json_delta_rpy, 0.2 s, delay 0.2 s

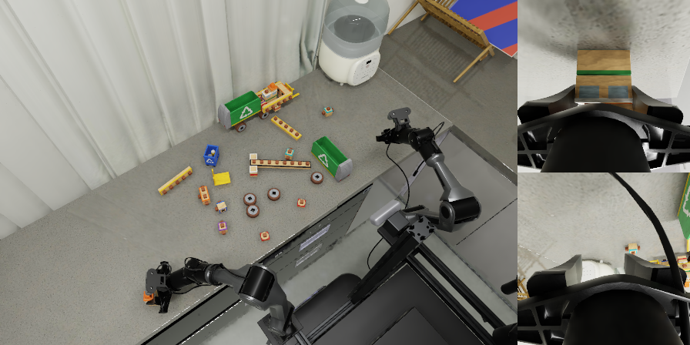R 269 -420 196, 62 -24 -74, 37 93 1, 51. L 316 605 56, 40 69 -60, -87 50 0, 63. Camera -135 486 1302, 43 -30 -85, -58 -81 0

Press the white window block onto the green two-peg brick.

{"left": {"position": {"x": -1.8, "y": -0.6, "z": -2.0}, "rotation": {"roll": -0.1, "pitch": 0.2, "yaw": 0.0}, "grip": 0.98}}
